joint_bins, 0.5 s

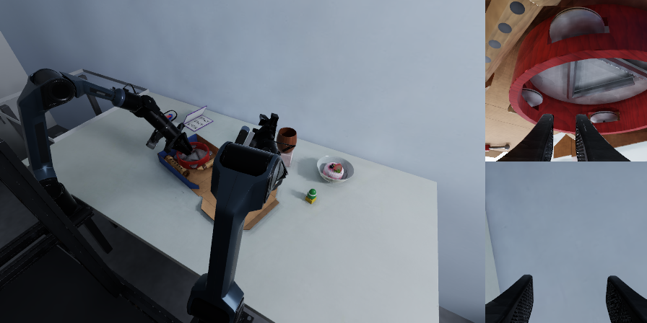R joints 7 114 -59 -39 -55 -44, 497 -123 207, 79 62 1, 23 -30 93, 50. L joints -12 112 -67 -49 39 -89, 395 125 63, 22 -53 -82, 91 41 -2, 16. Camera -109 -429 657, 63 39 -67, 52 -85 0

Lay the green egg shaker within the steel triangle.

120 123 157 161 127 162 129 128 128 129 125 127 130 42
